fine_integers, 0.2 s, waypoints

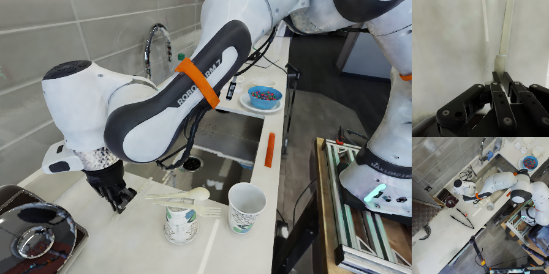R 616 372 48, -2 1 -100, -100 7 2, 13. Camera 326 568 500, 27 -75 -61, -93 -38 5
61619,37184,4779,21396,-22924,-262,1342

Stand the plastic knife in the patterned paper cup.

57214,35637,13447,23230,-22193,-4153,18
